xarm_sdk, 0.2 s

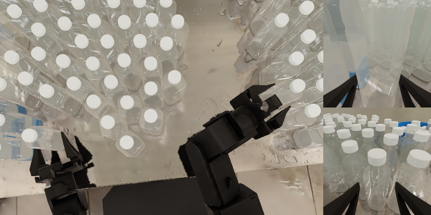R 379 -250 162, 43 -87 -26, -90 -44 0, 56. L 344 293 63, 96 26 -8, 26 -97 0, 65. Camera 267 23 872, 16 -2 -99, -10 -99 0
right.set_servo_cartesian([378.6, -250.1, 161.6, -179.8, -74.9, -64.0])
right.set_gripper_position(480)
left.set_servo_cartesian([344.2, 293.2, 63.2, -176.4, -85.5, 11.5])
left.set_gripper_position(556)

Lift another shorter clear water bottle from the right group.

right.set_servo_cartesian([390.9, -275.2, 148.1, -180.5, -75.1, -63.4])
right.set_gripper_position(476)
left.set_servo_cartesian([319.3, 284.2, 62.6, -179.7, -84.9, 14.3])
